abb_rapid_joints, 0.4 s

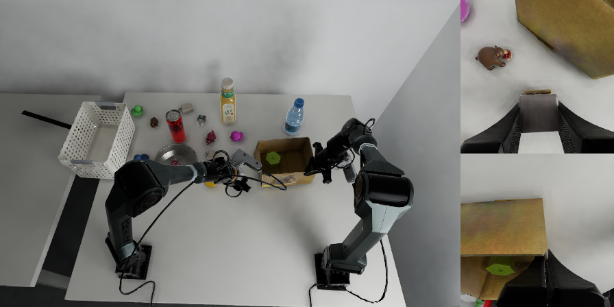R joints -8 101 -65 28 67 63, 287 -244 92, -7 42 -90, -99 -12 3, 3. L joints -51 110 -61 19 20 -31, 279 -7 31, 36 -27 -89, -59 -81 0, 40. Camera -167 -8 939, 52 3 -85, 5 -100 -1
T_ROB_R: MoveAbsJ [-8.2,101.1,-64.6,27.6,67.5,63.4], vmax, fine, tool0;
T_ROB_R: g_MoveTo 3.5;
T_ROB_L: MoveAbsJ [-51.0,109.9,-61.3,18.7,20.1,-31.3], vmax, fine, tool0;
T_ROB_L: g_MoveTo 40.2;

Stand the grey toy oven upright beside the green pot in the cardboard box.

T_ROB_R: MoveAbsJ [-8.3,101.2,-64.7,27.6,68.2,63.3], vmax, fine, tool0;
T_ROB_R: g_MoveTo 0.0;
T_ROB_L: MoveAbsJ [-50.7,109.3,-61.9,18.1,20.6,-31.0], vmax, fine, tool0;
T_ROB_L: g_MoveTo 0.0;
